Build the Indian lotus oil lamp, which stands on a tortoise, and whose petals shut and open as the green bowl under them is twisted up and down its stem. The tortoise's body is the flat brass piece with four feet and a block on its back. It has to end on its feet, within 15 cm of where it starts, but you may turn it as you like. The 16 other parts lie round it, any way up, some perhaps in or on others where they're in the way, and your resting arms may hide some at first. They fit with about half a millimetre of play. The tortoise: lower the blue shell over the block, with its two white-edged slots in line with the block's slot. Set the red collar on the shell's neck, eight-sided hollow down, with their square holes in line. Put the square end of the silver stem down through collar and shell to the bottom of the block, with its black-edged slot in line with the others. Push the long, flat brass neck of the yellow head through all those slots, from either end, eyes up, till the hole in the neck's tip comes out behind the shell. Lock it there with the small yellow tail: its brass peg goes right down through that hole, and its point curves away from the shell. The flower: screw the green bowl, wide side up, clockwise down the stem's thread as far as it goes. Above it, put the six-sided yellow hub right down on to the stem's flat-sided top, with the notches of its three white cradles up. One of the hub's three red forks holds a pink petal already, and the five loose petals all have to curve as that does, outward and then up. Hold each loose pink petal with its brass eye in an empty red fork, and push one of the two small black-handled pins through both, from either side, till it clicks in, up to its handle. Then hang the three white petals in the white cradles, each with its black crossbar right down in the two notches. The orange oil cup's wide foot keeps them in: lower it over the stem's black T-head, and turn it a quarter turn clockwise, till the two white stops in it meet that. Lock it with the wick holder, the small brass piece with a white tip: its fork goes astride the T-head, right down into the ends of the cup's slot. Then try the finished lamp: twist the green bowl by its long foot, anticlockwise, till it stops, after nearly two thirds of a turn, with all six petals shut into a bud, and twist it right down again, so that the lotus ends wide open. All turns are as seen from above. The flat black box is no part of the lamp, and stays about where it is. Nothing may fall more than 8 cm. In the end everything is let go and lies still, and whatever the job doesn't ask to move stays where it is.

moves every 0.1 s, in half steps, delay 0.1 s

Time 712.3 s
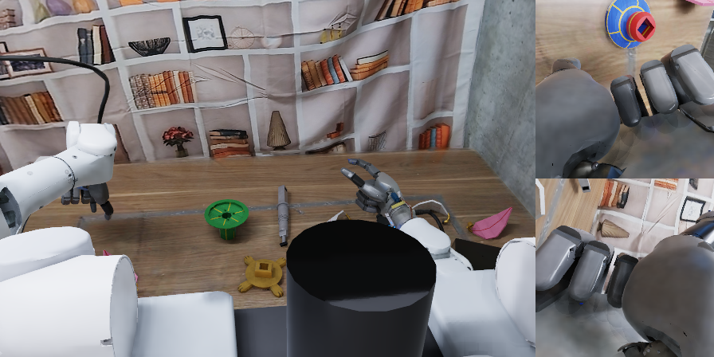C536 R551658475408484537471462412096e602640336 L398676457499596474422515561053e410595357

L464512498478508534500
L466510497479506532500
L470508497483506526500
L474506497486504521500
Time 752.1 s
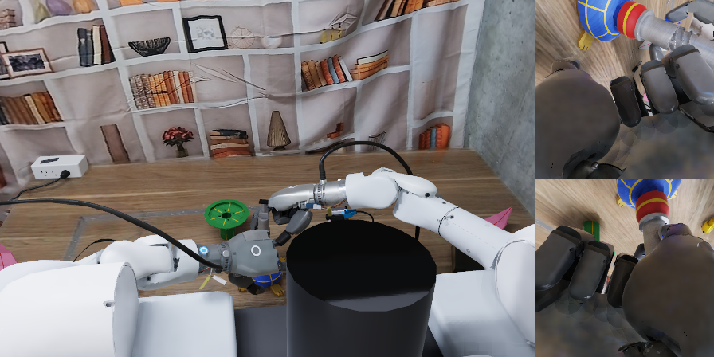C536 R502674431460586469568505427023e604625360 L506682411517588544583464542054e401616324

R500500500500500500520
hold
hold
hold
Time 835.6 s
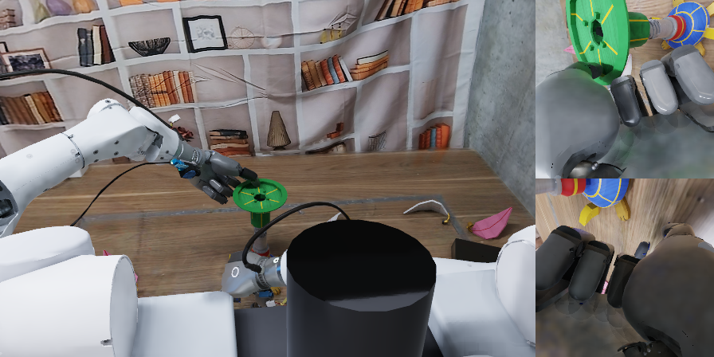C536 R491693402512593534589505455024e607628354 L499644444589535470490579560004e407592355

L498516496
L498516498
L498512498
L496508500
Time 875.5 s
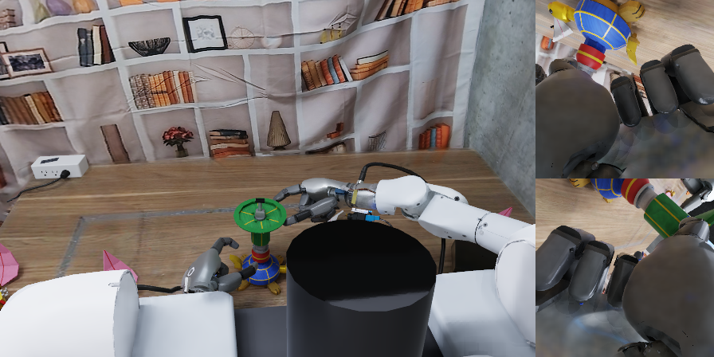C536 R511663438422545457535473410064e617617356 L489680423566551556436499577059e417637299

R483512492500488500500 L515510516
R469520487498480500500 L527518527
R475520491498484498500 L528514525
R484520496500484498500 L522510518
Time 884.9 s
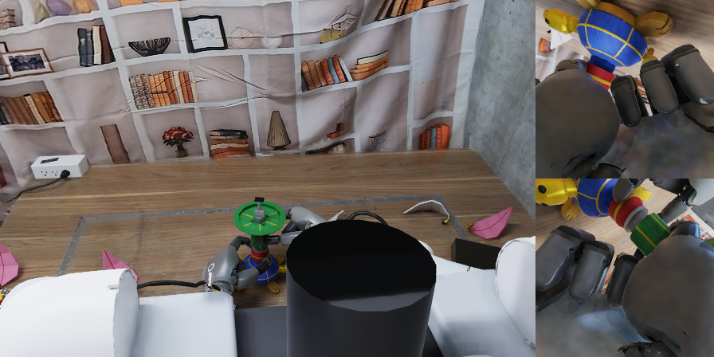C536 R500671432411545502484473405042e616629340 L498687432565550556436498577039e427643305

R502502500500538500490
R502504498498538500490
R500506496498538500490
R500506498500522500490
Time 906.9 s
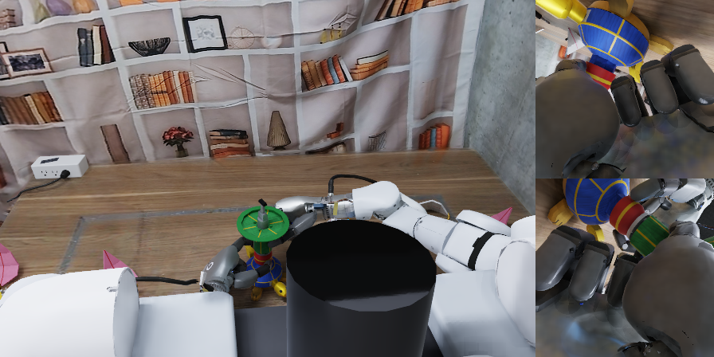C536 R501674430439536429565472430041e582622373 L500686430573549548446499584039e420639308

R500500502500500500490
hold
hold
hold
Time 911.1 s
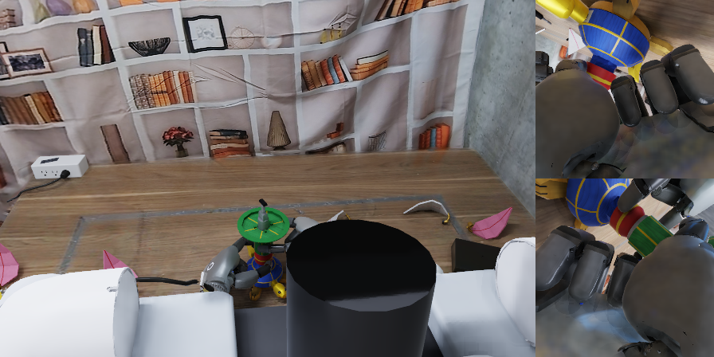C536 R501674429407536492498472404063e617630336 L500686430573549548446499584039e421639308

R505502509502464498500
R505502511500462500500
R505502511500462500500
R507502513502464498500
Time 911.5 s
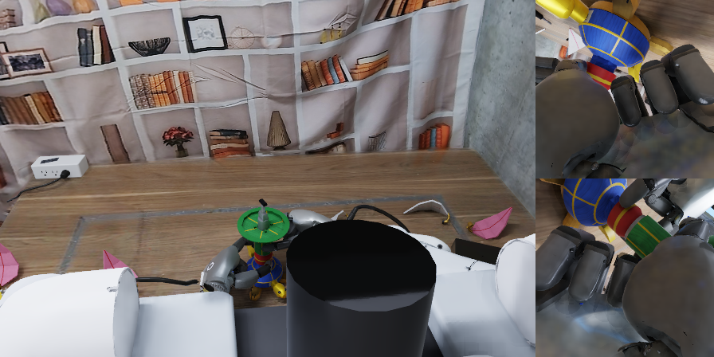C536 R501674429413535466525472407063e614627346 L500686430573549548446499584039e421639308

R509504513500464498500
R507504513500464498500
R509506515500464498500
R509508515500464498500
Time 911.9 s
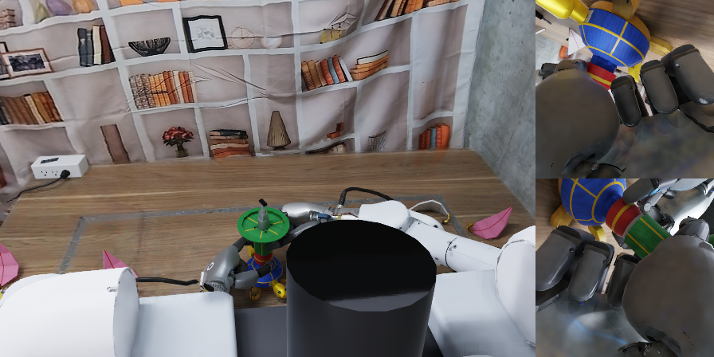C536 R501673429426535442551473418063e602626359 L500686430573549548446499584039e421639308

R510510519500470498500
R511510515500482496500
R515512514500496496500
R511508509
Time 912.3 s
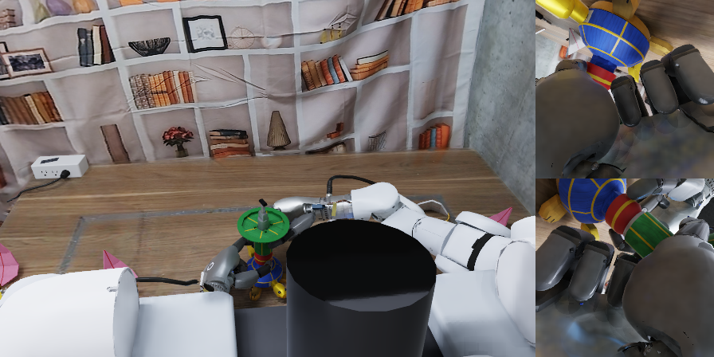C536 R501673430439536429566473430063e582622372 L500686430573549548446499584039e421639308

R506504503500500498463
R500500500500500500463
R500500500500500500489
R500500500500500500489
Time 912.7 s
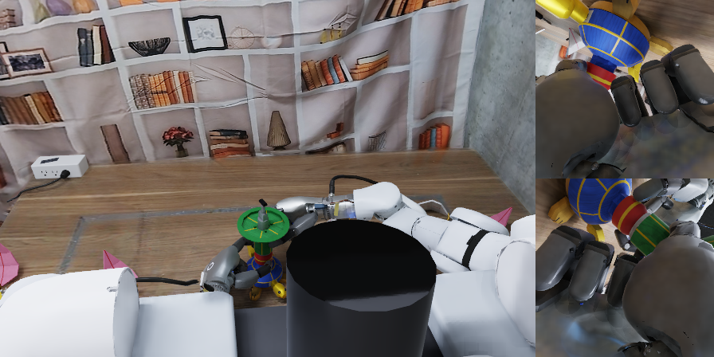C536 R502674430439536430565473429042e582622372 L500686430573549548446499584039e421639308

R500500500500500500489
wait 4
R502502504500512500490
R502502500500516500490
R505500494500524500490
R500500500500500500490
R500500500500500500490
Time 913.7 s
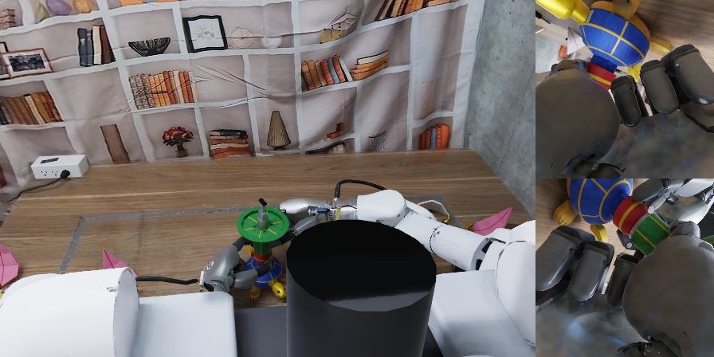C536 R502674431432536436558473423042e595625366 L500686430573549548446498584039e421639309

R503504508500506498490
R504500498 L504498498
hold
hold
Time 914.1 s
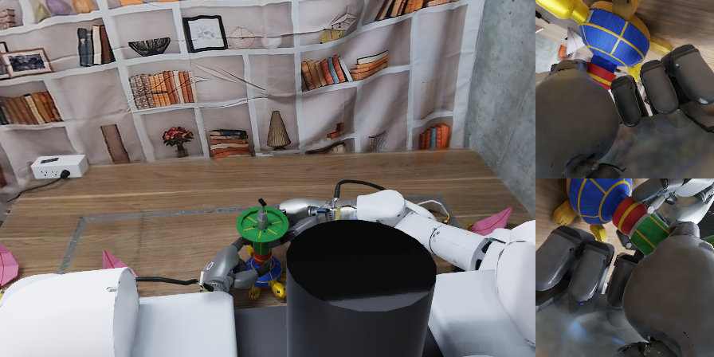C536 R502674431432536436558473423042e595625366 L500686430573549548445498584039e421639308

hold
hold
R502502502500500500528 L500500498500500500526
R502502502500500500528 L500500498500500500526
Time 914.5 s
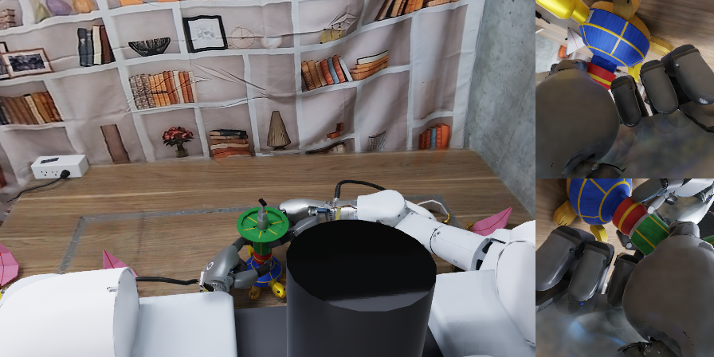C536 R502674431432536437557473423045e595625365 L500686430573549548445498584039e421639308

R502500502500500498515 L500500500500500500523
R498496500 L500498500500500500505
R498496498
R498500500
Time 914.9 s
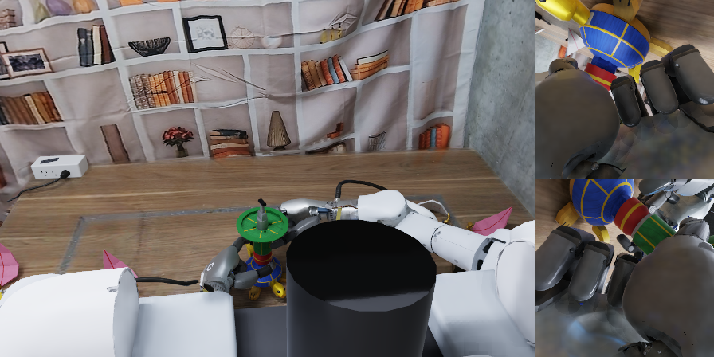C536 R502675431432536437557473423064e595625365 L500686430573549548446499584059e420639308

hold
R511496507500506500500 L490496497
R523490512500510500500 L481492490
R529488511500512500500 L473484485
R523488508500512500500 L472480483
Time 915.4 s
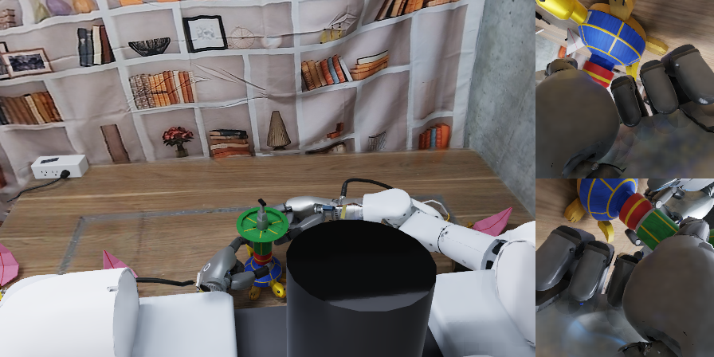C536 R505674433429537439554473420064e598624364 L498686429573549548446499584059e419638307

R525486509500512500500 L468474481
R525486509500512502500 L468474479
R523488508500512502500 L472474481
R514494503500508500500 L481482488
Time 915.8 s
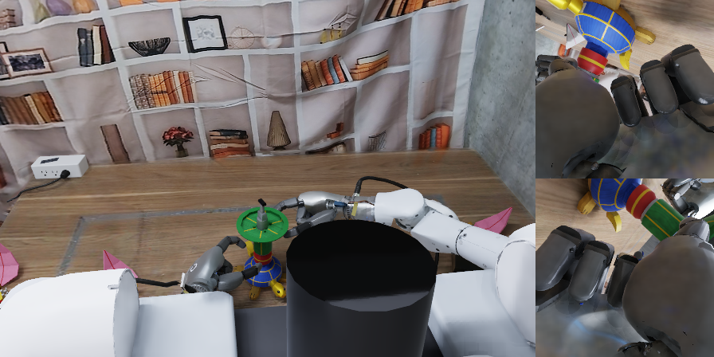C536 R511671436423537447545473415064e607623359 L492682424573550548446499584059e413633303

R514494503500508500500 L492490495
R514492503500508500500 L498494500
R516494504498506500500 L500496500
R510494503500506500500
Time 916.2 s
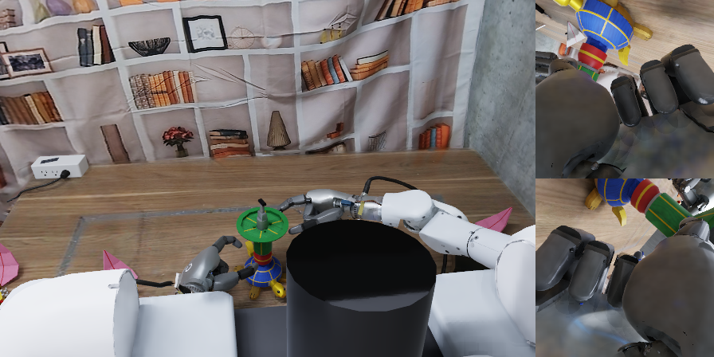C536 R515669438420537452540473412064e611623356 L490680423573549548446499584059e411632302

R510494503500506500500
R512496501500506500500 L498498502
R512496503500506500500
R508498501
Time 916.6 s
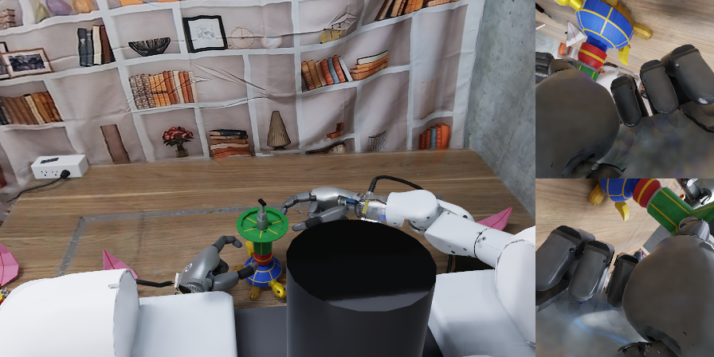C536 R517668439418537456536473411064e613622355 L490680423573549548446499584059e411632302

hold
hold
hold
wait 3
L470496497498500504522
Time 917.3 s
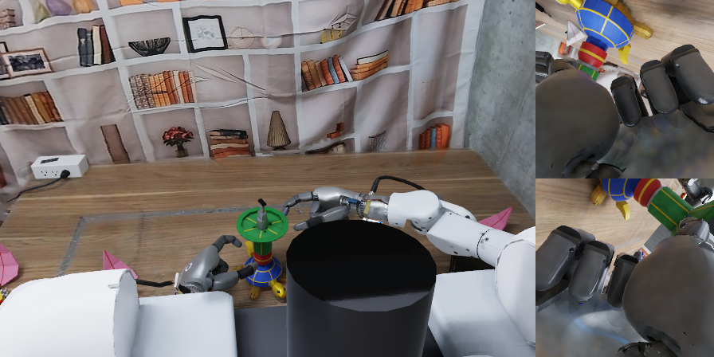C536 R517668439418537456535473410064e614622354 L490680423573549548446499584059e410631302

L441490492495500510522
L426486493495498512510
L458490494497498508500
L459496492497500508500
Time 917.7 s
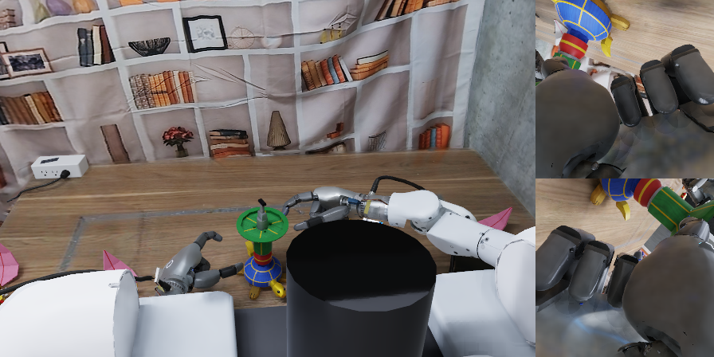C536 R518668439418537456535473410064e614622354 L479678422569554547445498583080e404624300

L443496490495500508500
L424494492495498512500
L456494494497500508500
L459496492497500508500
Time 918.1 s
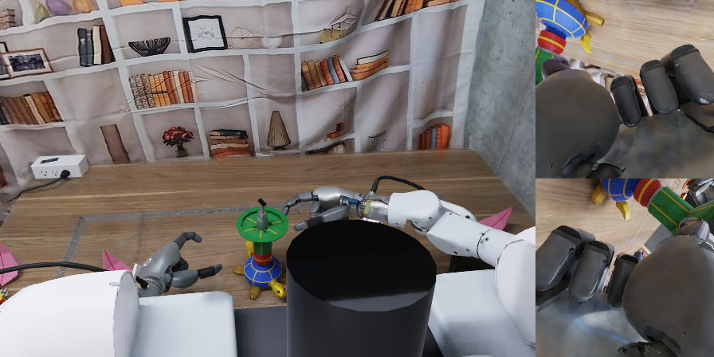C536 R518668439418537456535473410064e614622354 L468677421565560546444497583080e398616299

L445496490495500508500
L429496491495500512500
L454496493497500508500
L456498494497500508500e491474485
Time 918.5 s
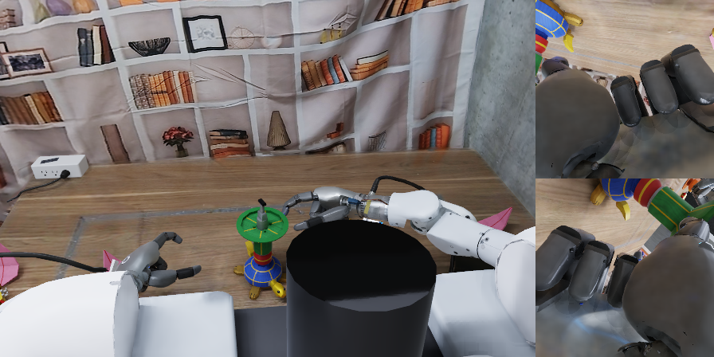C536 R518668439418537456535473410064e614622354 L457677419562565545444496583080e394606298

L443500490495498510500e489464485
L425500490495498512500
L452502493495500508500
L452502493495498508500
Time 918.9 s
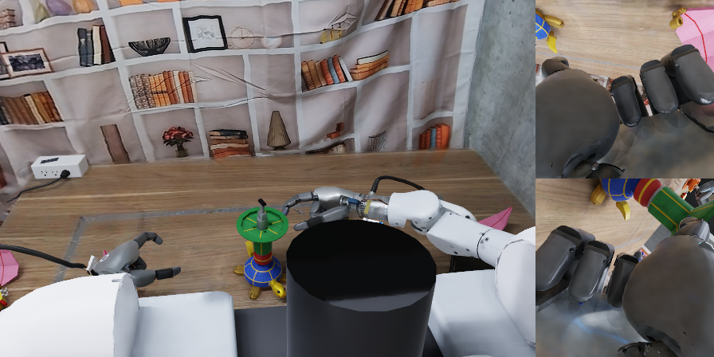C536 R518668439418537456535473410064e614622354 L446676418558569543444495582080e391598297

L439502490495498510500e495460491
L425502488495500514500e499470474
L453506489495500508500
L451508487495498508500
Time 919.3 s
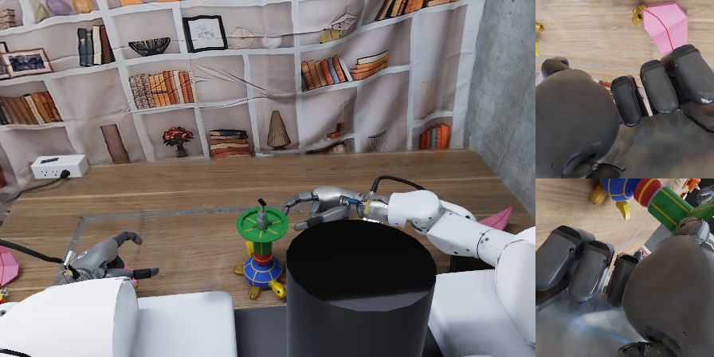C536 R518668439418537456535473410064e614622354 L434676417553574542443494582080e390592295

L441506486495498510500
L425506488493498511500e504502458
L453508489495498506500e507522454
L446502493497494506500
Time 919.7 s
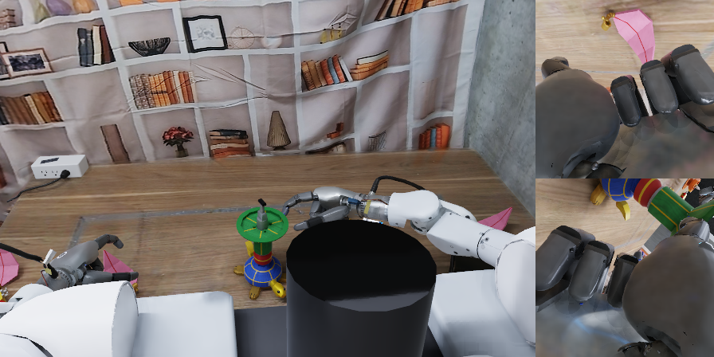C536 R518668439418537456535473410064e614622354 L424677415548579539444494582080e390590291

L437502492495498510500
L421502490495498512500e511526455
L446504493497498506500e514536457
L446498497498494504500
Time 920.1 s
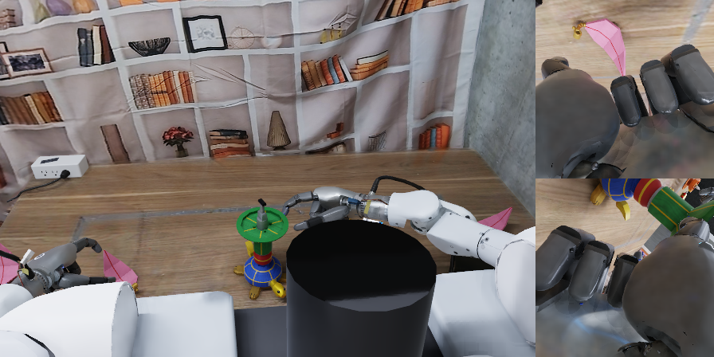C536 R518668439418537456535473410064e614622354 L412678412543583537443493582080e392593284

L438498496497498510500
L422502492495498512500e508518479
L450506493495498506500e510526479
L448498499499496506500
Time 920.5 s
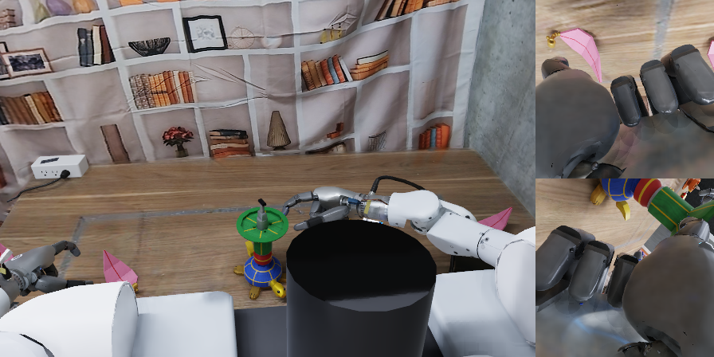C536 R518668439418537456535473410064e614622354 L401679411538586534443493582080e393596280

L440498498497498510500
L422504494495496512500
L450504495497498508500e507516495
L452508493497498508500e507520493
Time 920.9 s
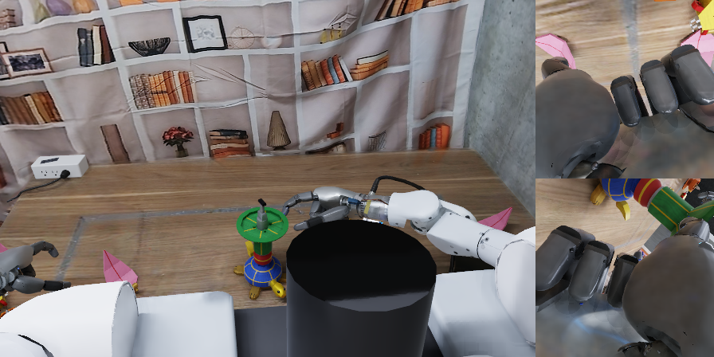C536 R518668439418537456535473410064e614622354 L389679410532589533442491581080e393597279

L441508492495498508500
L427512489495498510500
L425512490495498512500
L424512492495498512500e503516510
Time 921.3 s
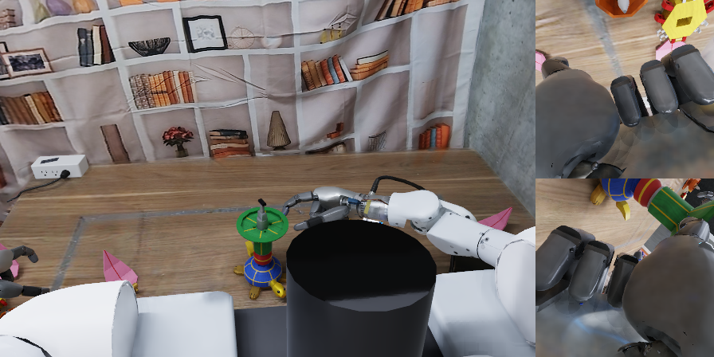C536 R518668439418537456535473410064e614622354 L377681408526591531442490581080e394599280

L425512490493498511500e503520510
L452506495497496506500
L452504497497498506500
L442512492495498508500
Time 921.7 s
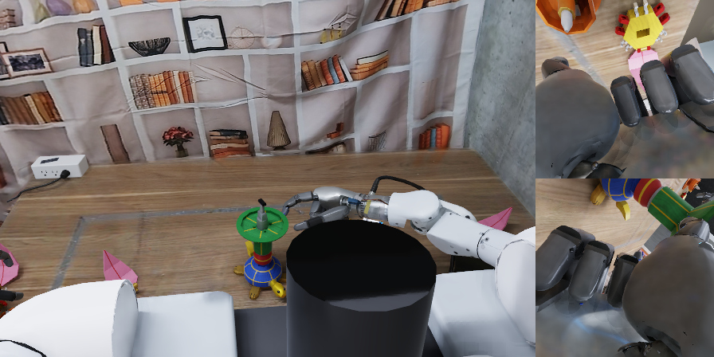C536 R518668439418537456535473410064e614622354 L365682406520594528442489581080e394601282

L429512491495496512500
L454508495497498508500e503518512
L464508496497500506500e505524511
L466506501498498504500
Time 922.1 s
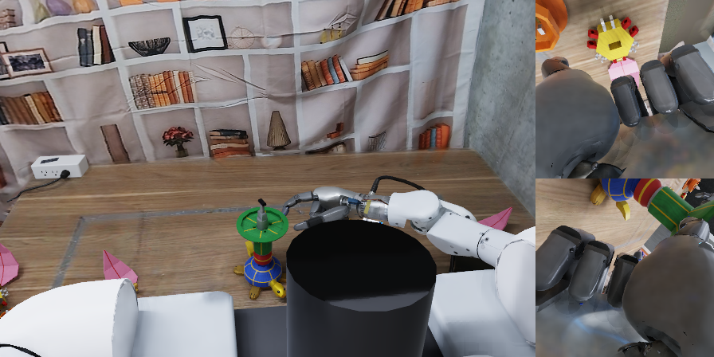C536 R518668439418537456535473410064e614622354 L354684405514596525442487581080e393601285

L464504500
L474506499498500504500
L478508498
L482506498e505516507
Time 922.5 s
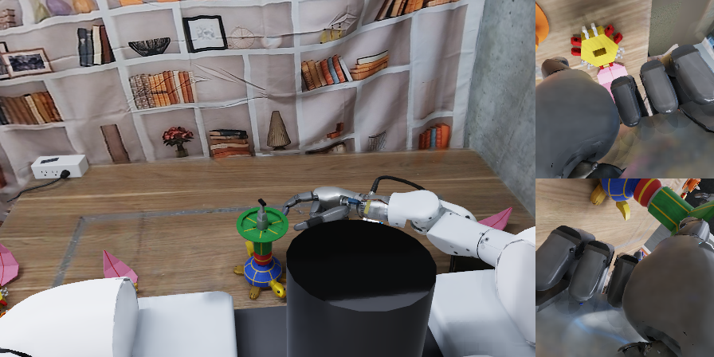C536 R518668439418537456535473410064e614622354 L348685405512596524442487580080e394603288

L484506498498500504500e506518505
L484502500
L484498502
L484504500500498502500
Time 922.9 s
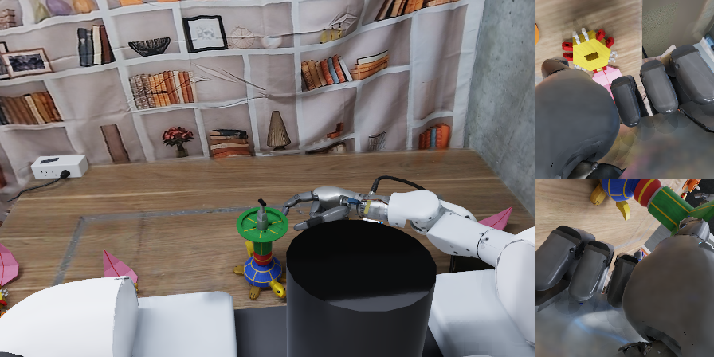C536 R518668439418537456535473410064e614622354 L345686404510597523442487580080e394605290

L492504499
hold
hold
hold
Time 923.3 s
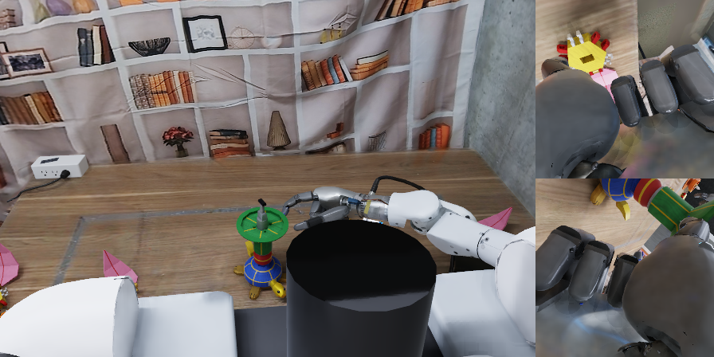C536 R518668439418537456535473410064e614622354 L344686404509597523442486580080e394606291

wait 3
L510530505
L517558510
L517558508498500496500
L511540509
L505522513
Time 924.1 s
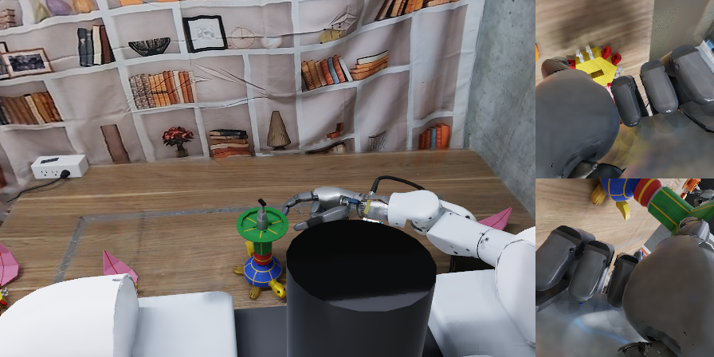C536 R518668439418537456535473410064e614622354 L346695405509597522442487580080e396610294

L505522509
L503522506
L501520506
L499508508500500500460
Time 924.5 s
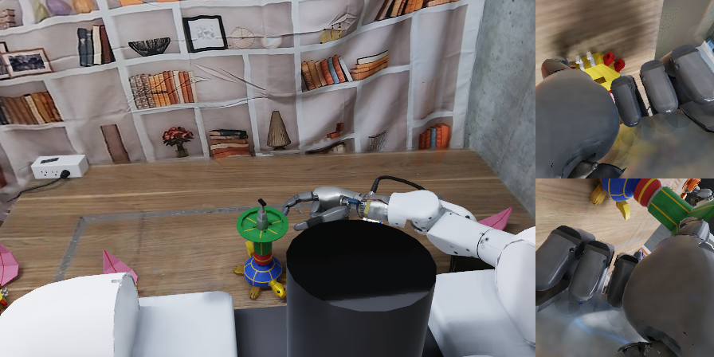C536 R518668439418537456535473410064e614622354 L346699407509597522442487580080e397613297

L497498506500500500460
L498490502500500500460
L498488500500500500460
L500478502500500500460
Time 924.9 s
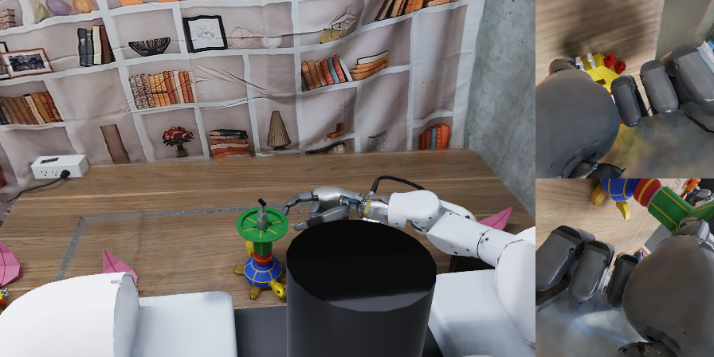C536 R518668439418537456535473410064e614622354 L346699407509597522442487580060e397613298

L500470502
L502466500
L502468498
L502482498
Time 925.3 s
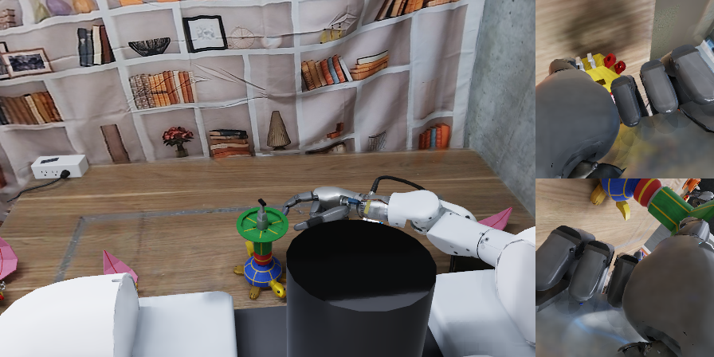C536 R518668439418537456535473410064e614622354 L346695407509597522442487580060e396610295

L500492498
hold
hold
L500496504
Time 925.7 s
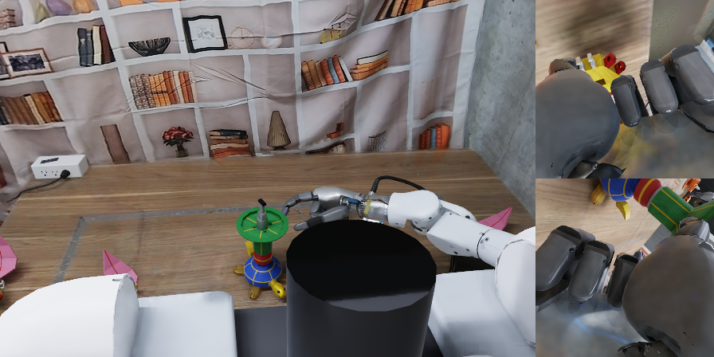C536 R518668439418537456535473410064e614622354 L347693407509597522442488581060e395609294

L500496504
L500496502
hold
hold
hold
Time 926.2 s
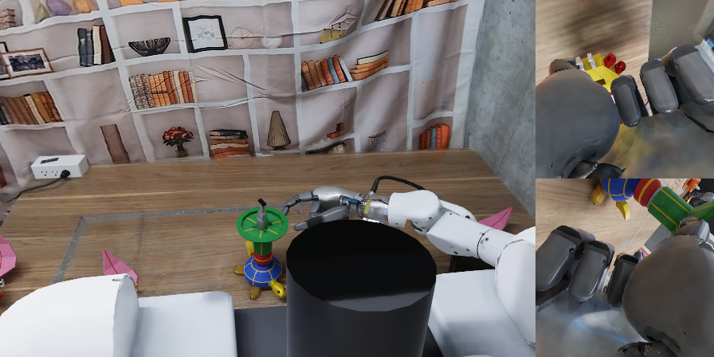C536 R518668439418537456535473410064e614622354 L347692407509597522442487580060e395609293

hold
L526486505500504496490
L552470507501508494490
L563462510501512494490
L540476504500508496490
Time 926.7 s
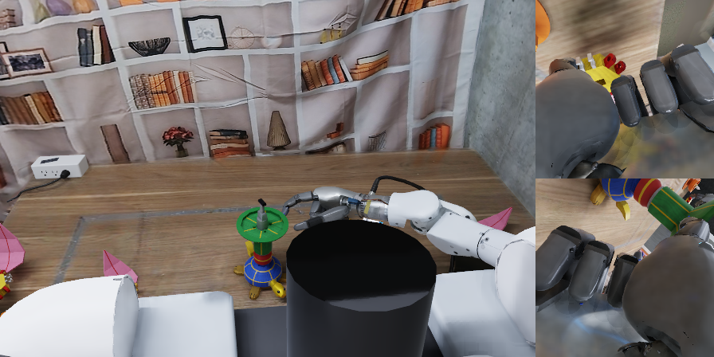C536 R518668439418537456535473410064e614622354 L353688408513597522444489582060e395607291

L540478504500508496490
L556474506499510494490
L567466509501512494490e504500478
L542476506500508498490e506506484
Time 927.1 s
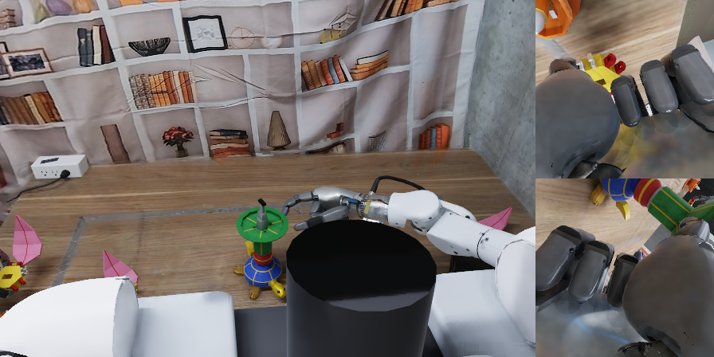C536 R518668439418537456535473410064e614622354 L363683410518596521449491586060e394605288

L540478506500506496490
L554474507500510496490
L567468511501514494490
L544480504500508496490
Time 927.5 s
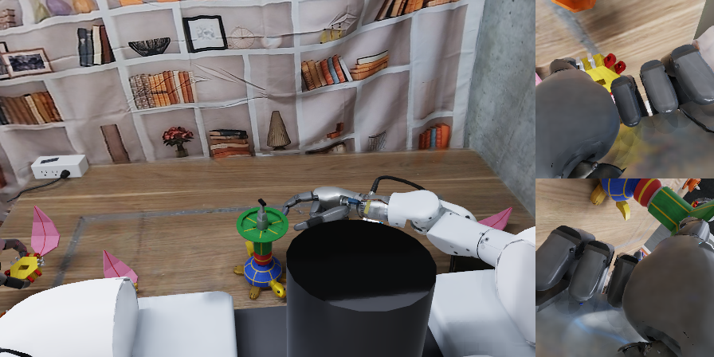C536 R518668439418537456535473410064e614622354 L373678411522596519454493589060e394605286

L542478506500508498490
L556474508500510496490
L567468511500514496490
L542478506500510498490
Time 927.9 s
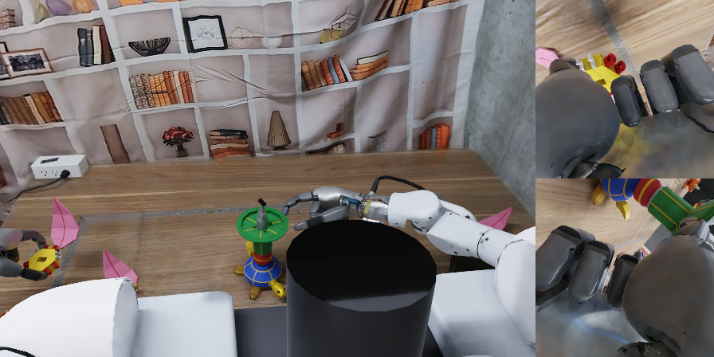C536 R518668439418537456535473410064e614622354 L384673413526595517461494592060e394604285

L541478508500508498490e502508500
L555474510500510498490e502508500
L569462517502514496490
L543472514502510498490
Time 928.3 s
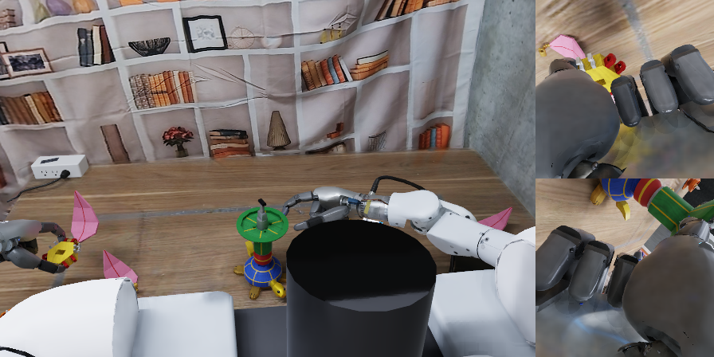C536 R518668439418537456535473410064e614622354 L394669414529595515467495594060e394604285

L543478510502510498490
L559478508500512498490
L573474509500516498490
L548482507500510500490e503510506
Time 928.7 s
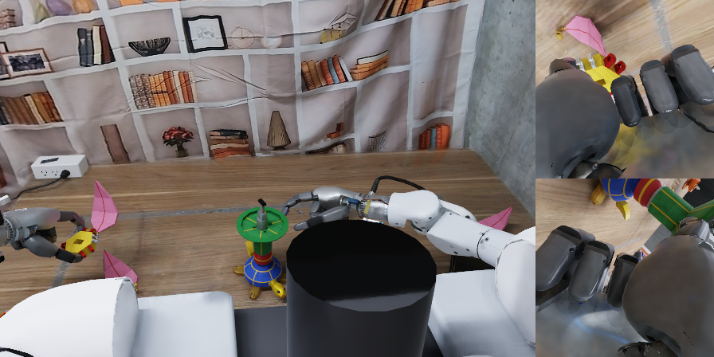C536 R518668439418537456535473410064e614622354 L404663416532594513474495597060e394603286

L546484507500510500490e503514508
L557478510502512498490
L571470513502516498490
L548482507500512500490
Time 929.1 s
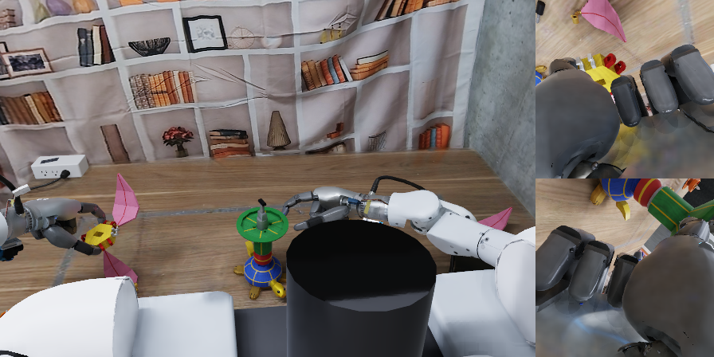C536 R518668439418537456535473410064e614622354 L415659418533594511482495598060e394604288

L546482507500510502490
L558480508500512500490e502510520
L573472511500518500490e501514526
L547480511502512500490
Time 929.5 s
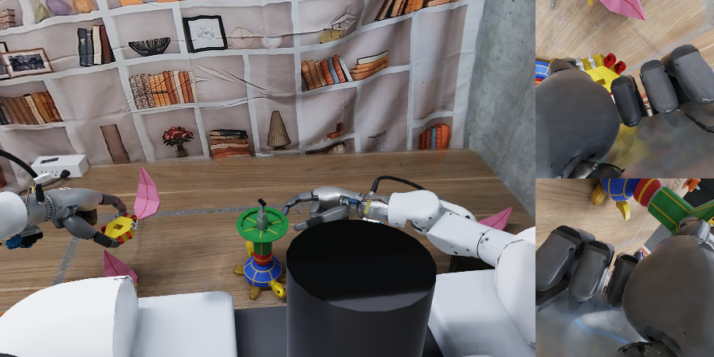C536 R518668439418537456535473410064e614622354 L426656419533594507491496599060e393603292

L545478513502510500490
L557476510502514502490
L571472511502518502490e501508534
L547482509500510502490e506520525
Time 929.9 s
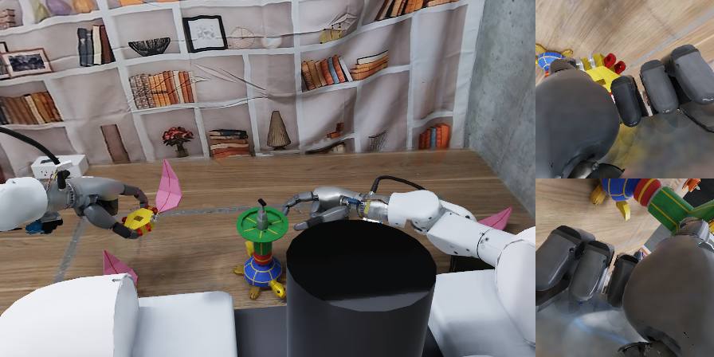C536 R518668439418537456535473410064e614622354 L436651421533594505500495600060e393603297

L549480511502510502490
L559476512502514502490
L571472513502518504490
L545482511502510502490e507518531
